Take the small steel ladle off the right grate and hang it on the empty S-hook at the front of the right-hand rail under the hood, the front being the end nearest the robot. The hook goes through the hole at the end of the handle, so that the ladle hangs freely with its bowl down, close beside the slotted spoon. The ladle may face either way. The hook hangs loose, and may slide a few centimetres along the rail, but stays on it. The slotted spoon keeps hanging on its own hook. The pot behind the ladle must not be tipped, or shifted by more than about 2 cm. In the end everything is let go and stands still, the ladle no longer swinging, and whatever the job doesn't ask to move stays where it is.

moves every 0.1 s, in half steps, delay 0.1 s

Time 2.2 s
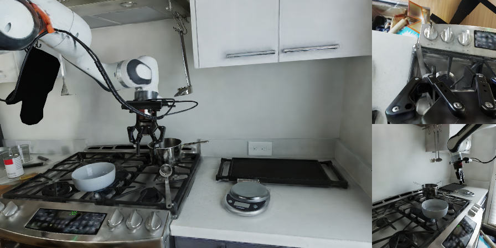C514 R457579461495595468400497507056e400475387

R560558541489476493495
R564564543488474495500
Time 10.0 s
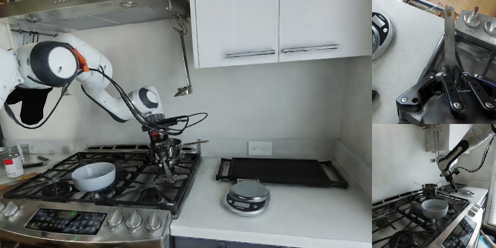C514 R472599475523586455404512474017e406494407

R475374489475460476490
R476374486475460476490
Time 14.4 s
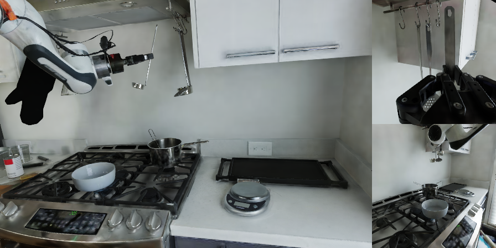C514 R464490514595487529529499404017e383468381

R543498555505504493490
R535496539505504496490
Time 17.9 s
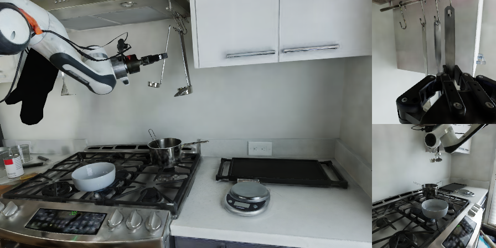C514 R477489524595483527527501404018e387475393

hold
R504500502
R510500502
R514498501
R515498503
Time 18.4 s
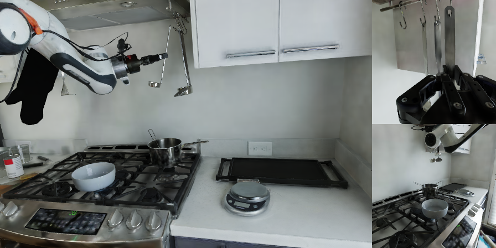C514 R478489524595483527527501404018e387476394

R515498503
R515498503
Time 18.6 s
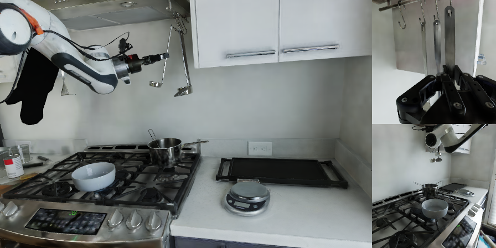C514 R479489524595483527527501404018e388476394

R517498504
R517498504
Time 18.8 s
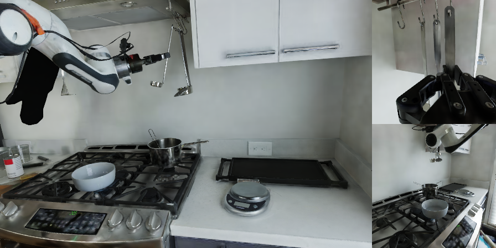C514 R480489524595483527527501404018e388476394

R517498502
R517498502
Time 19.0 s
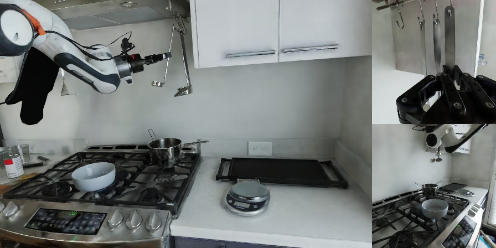C514 R481489525595483527527501404018e389476394

R516500500
R516500500
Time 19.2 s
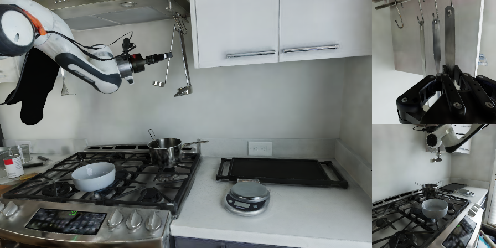C514 R482489525595483527527501404018e389477395

R513504500
R507508499
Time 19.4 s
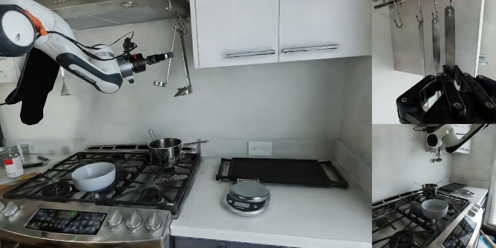C514 R483489524595483527527501404018e390477395

R510510500501500494490
R511512501501500492490
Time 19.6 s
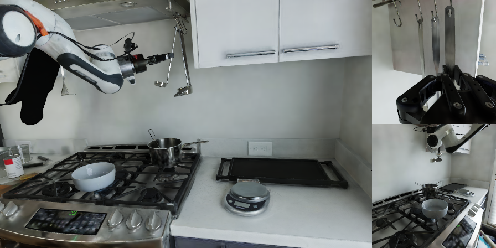C514 R484490525595483527527500404018e390477395

R518510500504500483490
R523510499509502480490
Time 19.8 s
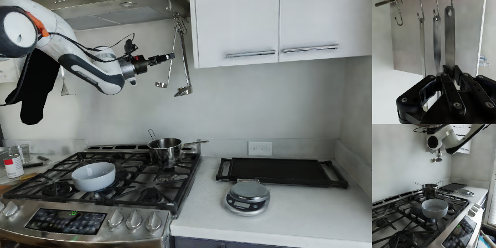C514 R485490525594481528528498404018e390478396

R519506495509502482490
R516502494510504484490
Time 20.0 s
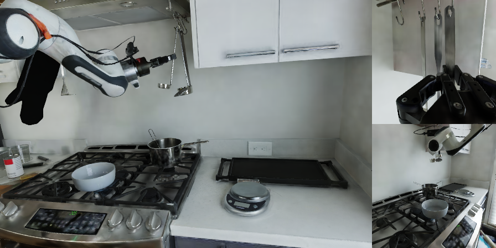C514 R486492526593477528529498404018e391479397

R513496494512504483490
R513492494512504483490
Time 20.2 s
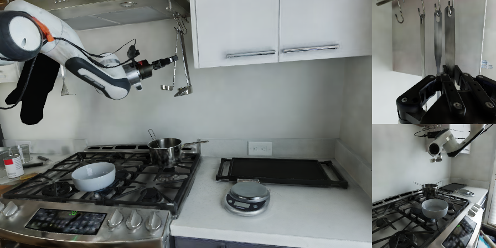C514 R488493526592473528529497404018e391480398

R515492496512504480490
R516494497511504478490
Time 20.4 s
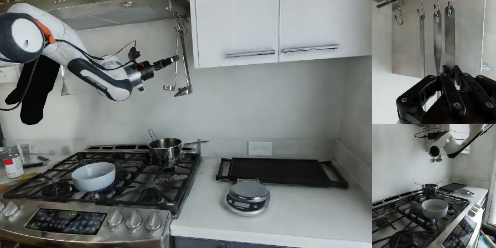C514 R489493526591470528528497404018e392481399

R513494497512502480490
R507494496510502484490
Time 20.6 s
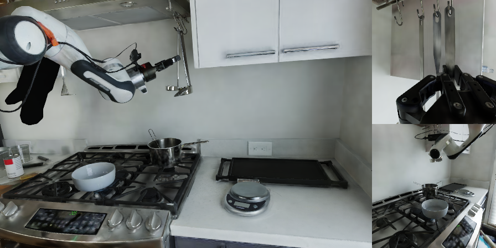C514 R491493526590465527528497404018e392482401

R502490496510502490490
R498488494508502494490
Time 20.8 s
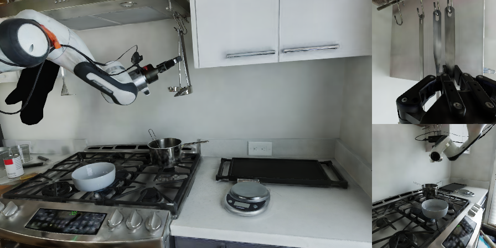C514 R492493527589463527528497404018e393483402

R495488494509502495490
R494488492507502496490
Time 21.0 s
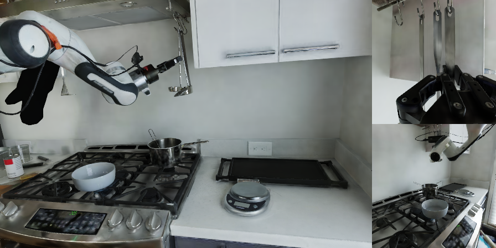C514 R492493527588462527528497404018e393484402

R494490492506502495490
R495492491506502495490
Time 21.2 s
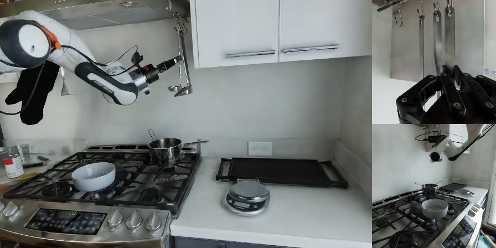C514 R492493527588462527528497404018e393484402

R495492491506504495490
R495492491506504495516
R495492491507504496516
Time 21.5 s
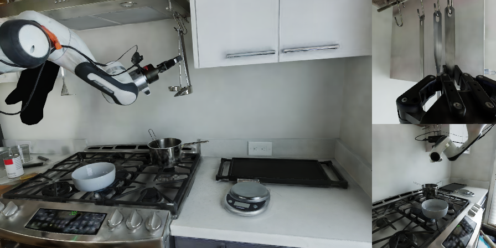C514 R492493527588462527528497404018e393484402

R495492491507502496516
R495492491507502496508
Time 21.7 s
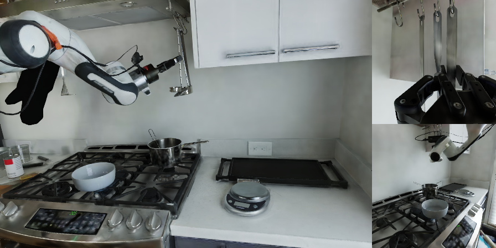C514 R492493527588462527528498404029e393484402

R495494491506502495500
R495494491506504495500
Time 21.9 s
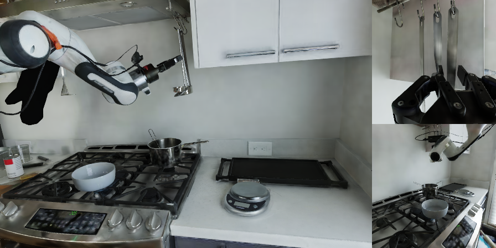C514 R492493527588461527528498404034e393484402

R495494491506504495500
R495494491506504498500
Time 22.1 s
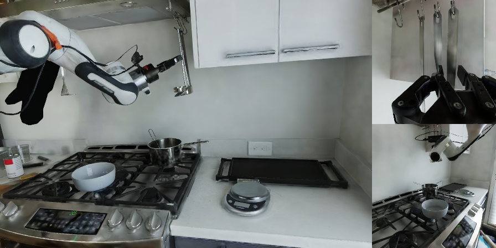C514 R492492527588461527528498404034e393484402

R495496491506502498500
R495496491506502498500
R495496491506502498500
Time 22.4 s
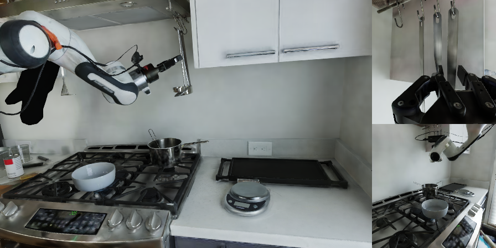C514 R492492527588461527528498404034e393484402

R481496487506502498500
R468496483506502498500
R450498477505502496500
R436502467
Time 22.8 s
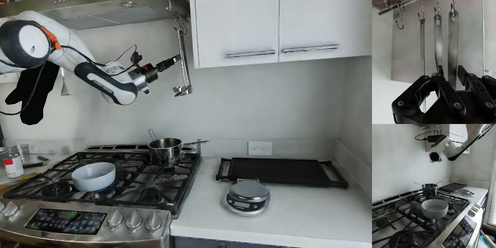C514 R490492527588460527528498404034e392484402

R423504454
R413506442
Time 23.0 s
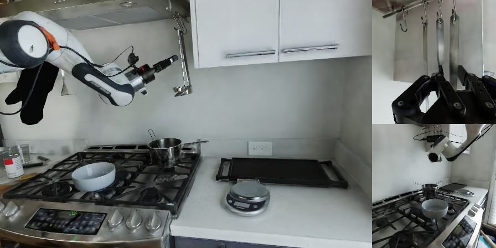C514 R486492527587459526528498404034e391483402

R408506433503502503540
R412508428503502503540
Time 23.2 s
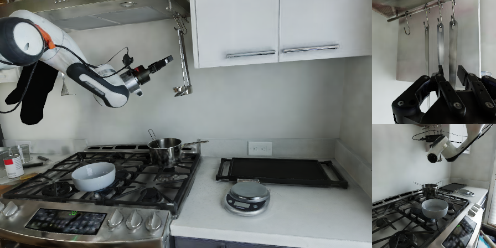C514 R480492526587458526528498404034e389481401

R423510426502504506540
R448510434502504506540
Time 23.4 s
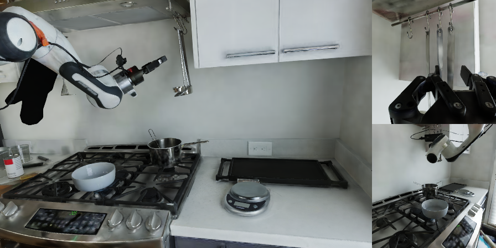C514 R474492524586458527529498404050e386479398

R459510438502504506534
R464510441503504503525
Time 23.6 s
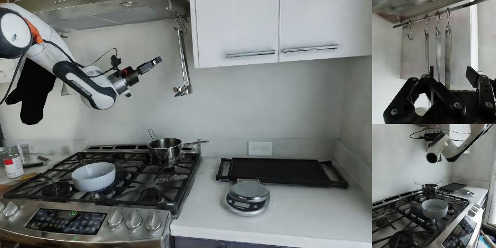C514 R470492522587458527529498404069e385477396

R467512444504504505516
R465512448504504505506
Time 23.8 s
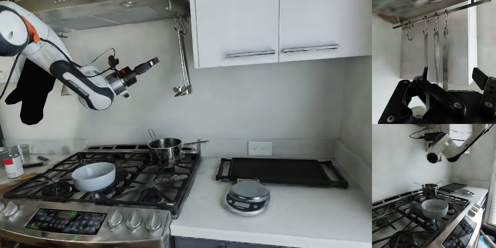C514 R468493520587458527529498404086e384476395

R468510452504504505500
R473508455504504505500
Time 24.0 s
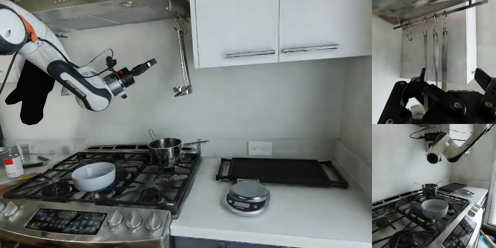C514 R466493519587458527529498404089e384475394

R476506455502504506500
R477506454501504504500
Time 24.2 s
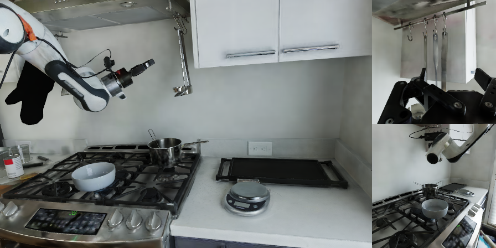C514 R464493519587458527529498404089e383475393

R476506452503506503500
R480506457503506503500
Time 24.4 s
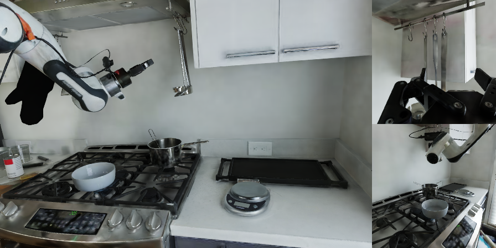C514 R463493518587458527529498404089e383474392

R484506462503506503500
R488506463501504504500
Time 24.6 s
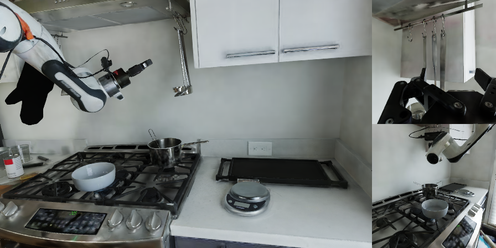C514 R462493517587458527529498404089e383474392

R491506464501504504500
R493504464501504504500
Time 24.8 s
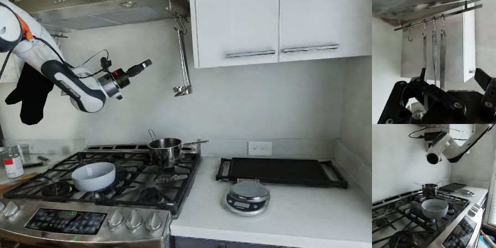C514 R462494517587458527529498404089e382474391

R492504465504504505500
R493504467504504505500
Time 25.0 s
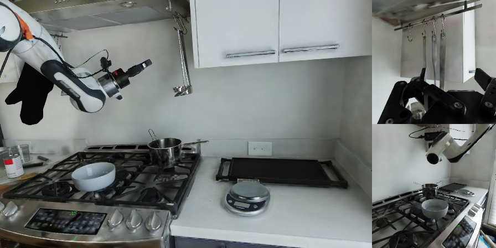C514 R462494517587458527529498404089e382473391

R493506467503504503500
R493506467503504503500
R493506467503504503500
R492504468503504503500
R492504468503504503500
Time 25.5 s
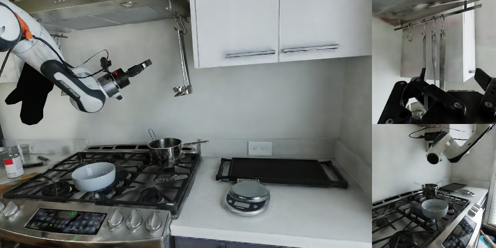C514 R462494516587458527529498404089e382473391

R493504472503504503500
R494502474503504503500
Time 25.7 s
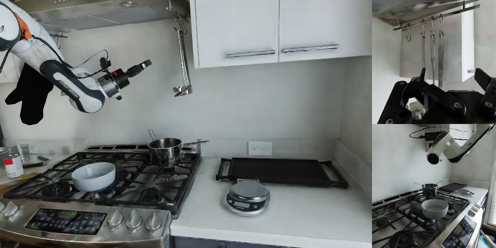C514 R462494516587458527529498404089e382473391

R494502477
R495504478
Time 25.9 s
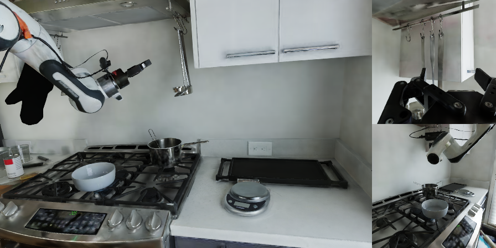C514 R462494515587458526528498404089e382473390

R495504478
R495504478
R493504479
R493504479
R493502482
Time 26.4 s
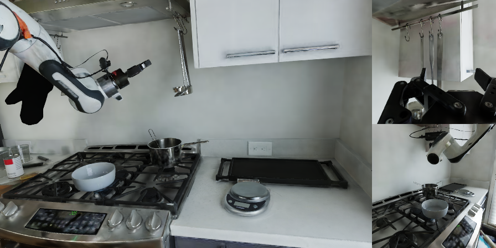C514 R462494515587458526528499404089e382473390

R496502485
R497500487
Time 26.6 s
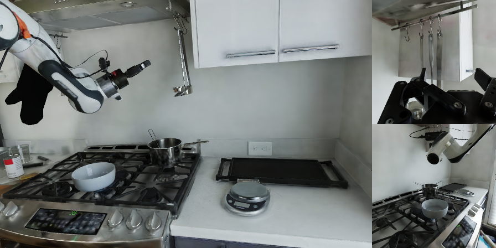C514 R461494514587458526528499404089e382473390

R497502487
R497502487
R497502487
R497502487
R497502487
R497500490
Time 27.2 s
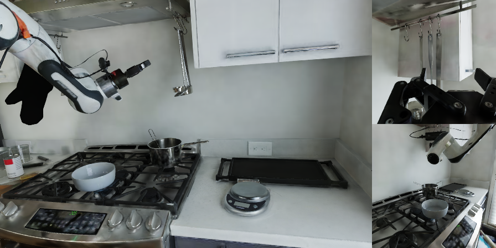C514 R461494514587458525527499404089e382473390

R498500491
R499500496
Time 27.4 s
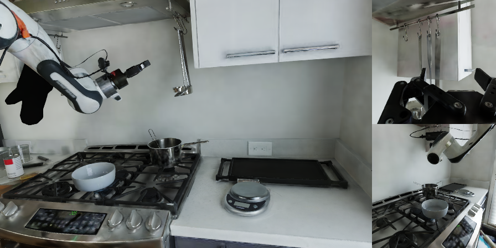C514 R461494513588459525527499404089e382472389

hold
hold
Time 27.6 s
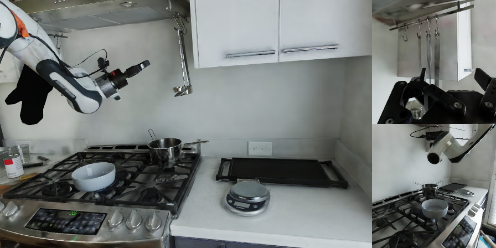C514 R461494513588459525527500404089e382472389

hold
hold
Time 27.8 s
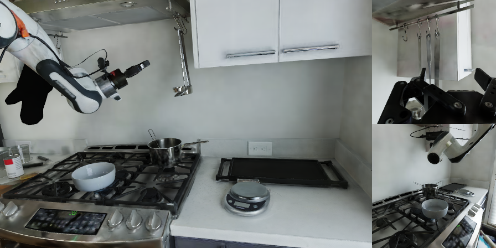C514 R461494513588459525527500404089e382472389

hold
hold
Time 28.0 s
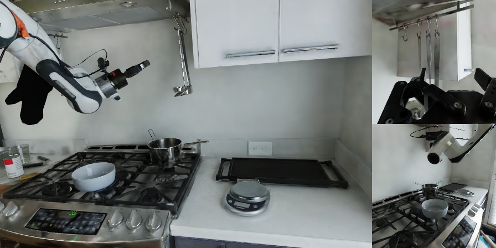C514 R461494513588459525527500404089e382472389

hold
hold
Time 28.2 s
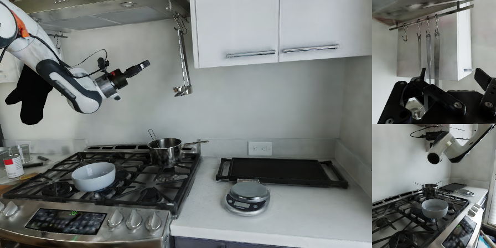C514 R461494513588459525527500404089e382472389

hold
hold
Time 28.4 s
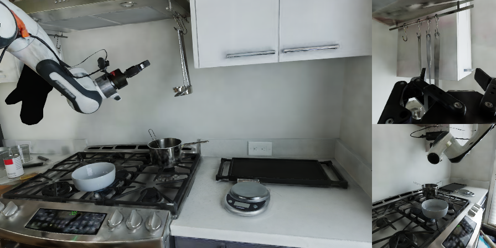C514 R461494513588459525527500404089e382472389

hold
hold
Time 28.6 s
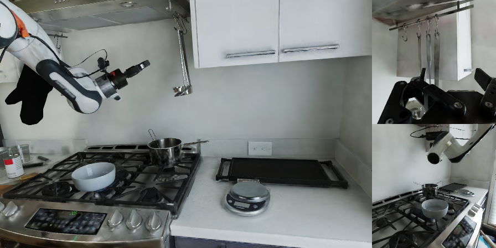C514 R461494513588459525527500404089e382472389

hold
hold
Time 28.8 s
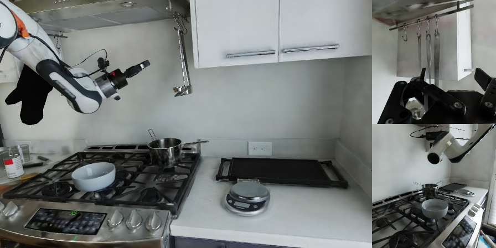C514 R461494513588459525527500404089e382472389

done
